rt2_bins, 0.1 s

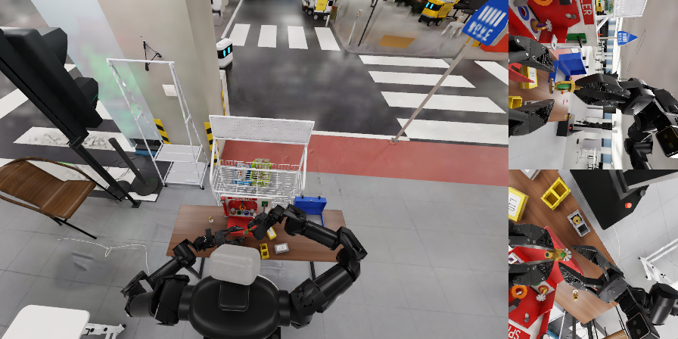R 368 -29 288, 1 50 -87, 53 73 43, 15. L 357 9 246, 29 -96 -2, -96 -29 2, 47. Camera -45 -56 1357, 62 2 -79, 5 -100 1

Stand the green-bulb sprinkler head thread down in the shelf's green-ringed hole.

0 128 128 128 128 128 128 255 128 128 128 128 128 128 146
